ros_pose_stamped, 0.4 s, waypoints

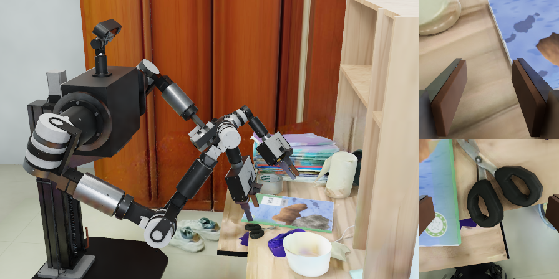R 653 -245 76, 31 6 -95, -14 -98 -11, 74. L 780 41 87, 66 -25 -71, -35 -94 0, 30. Base. Camera 773 -1682 843, -17 92 -34, 98 18 0
right_pose: {position: {x: 0.6535, y: -0.2454, z: 0.0763}, orientation: {x: -0.984, y: 0.079, z: -0.154, w: 0.043}}
right_gripper: {position: 0.0740}
left_pose: {position: {x: 0.7797, y: 0.0410, z: 0.0869}, orientation: {x: 0.911, y: -0.166, z: 0.372, w: 0.068}}
left_gripper: {position: 0.0304}
base: {forward: 0.0000, left: 0.0000, turn_left: 0.000}

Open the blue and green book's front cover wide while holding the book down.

right_pose: {position: {x: 0.6234, y: -0.1069, z: 0.0730}, orientation: {x: -0.985, y: 0.092, z: -0.144, w: -0.010}}
left_pose: {position: {x: 0.7796, y: 0.0410, z: 0.0867}, orientation: {x: 0.912, y: -0.160, z: 0.371, w: 0.067}}
base: {forward: 0.0000, left: 0.0000, turn_left: 0.002}
